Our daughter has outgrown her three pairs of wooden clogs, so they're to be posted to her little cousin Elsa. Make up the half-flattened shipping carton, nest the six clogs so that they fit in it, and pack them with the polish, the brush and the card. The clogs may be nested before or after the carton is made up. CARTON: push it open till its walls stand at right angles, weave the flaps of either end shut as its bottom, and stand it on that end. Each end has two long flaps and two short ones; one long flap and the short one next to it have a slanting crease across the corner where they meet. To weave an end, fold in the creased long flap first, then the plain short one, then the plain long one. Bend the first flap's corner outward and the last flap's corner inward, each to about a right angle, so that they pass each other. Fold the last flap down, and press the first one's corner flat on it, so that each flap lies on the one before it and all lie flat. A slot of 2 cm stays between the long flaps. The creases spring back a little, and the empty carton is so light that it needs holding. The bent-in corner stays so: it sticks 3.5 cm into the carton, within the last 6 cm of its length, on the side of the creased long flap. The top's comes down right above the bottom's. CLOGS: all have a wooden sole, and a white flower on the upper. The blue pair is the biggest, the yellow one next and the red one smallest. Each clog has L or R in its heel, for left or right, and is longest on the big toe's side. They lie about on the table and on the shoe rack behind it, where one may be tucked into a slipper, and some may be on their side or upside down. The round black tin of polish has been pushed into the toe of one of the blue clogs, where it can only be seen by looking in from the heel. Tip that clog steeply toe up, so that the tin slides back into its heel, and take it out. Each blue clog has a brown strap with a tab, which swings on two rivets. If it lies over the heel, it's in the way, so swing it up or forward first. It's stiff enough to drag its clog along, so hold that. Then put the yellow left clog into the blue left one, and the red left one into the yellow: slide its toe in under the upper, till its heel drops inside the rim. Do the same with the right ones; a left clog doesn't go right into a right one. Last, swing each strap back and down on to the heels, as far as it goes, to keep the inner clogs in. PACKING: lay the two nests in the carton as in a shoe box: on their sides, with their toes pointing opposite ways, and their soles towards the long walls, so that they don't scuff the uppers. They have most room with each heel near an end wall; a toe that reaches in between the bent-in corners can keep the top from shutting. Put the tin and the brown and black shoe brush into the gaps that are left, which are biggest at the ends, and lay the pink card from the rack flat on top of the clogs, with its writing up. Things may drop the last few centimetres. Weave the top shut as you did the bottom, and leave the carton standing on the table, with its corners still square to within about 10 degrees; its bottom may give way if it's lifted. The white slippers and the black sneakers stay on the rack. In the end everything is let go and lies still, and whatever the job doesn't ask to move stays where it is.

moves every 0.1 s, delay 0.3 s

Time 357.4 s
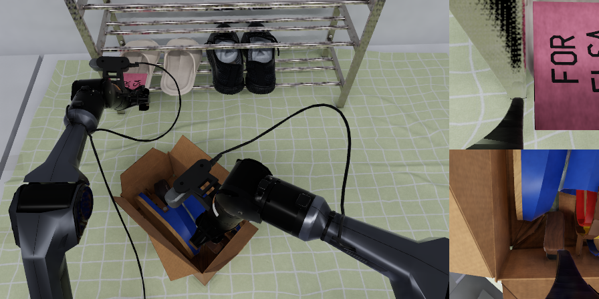C557 R496653309480597515567503574033 L438671401501580560600501497085

R498473501505499507500 L500497502
R497474501505500507500 L499498501
R497477501504500506500
R497479501504500505500
